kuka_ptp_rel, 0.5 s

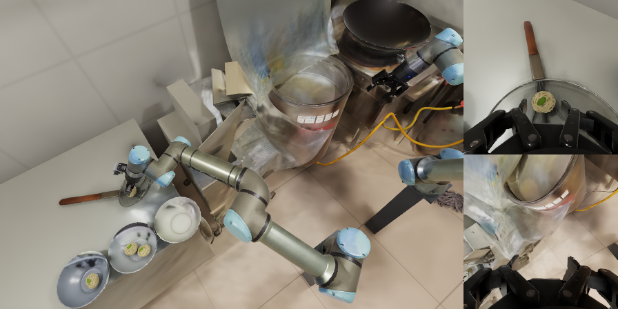R joints 65 -120 112 -91 -61 -159, 393 -196 285, 31 39 -86, -60 -63 -50, 88. L joints 118 -26 26 -118 -75 -198, 775 942 76, 28 43 -86, 78 -62 -5, 66. Camera 1 745 1122, 50 -24 -83, -55 -83 -9

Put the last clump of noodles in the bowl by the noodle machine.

L: PTP_REL {A1 0.48, A2 5.61, A3 -6.08, A4 0.33, A5 -0.23, A6 0.45}
L: GRIP(65.7)
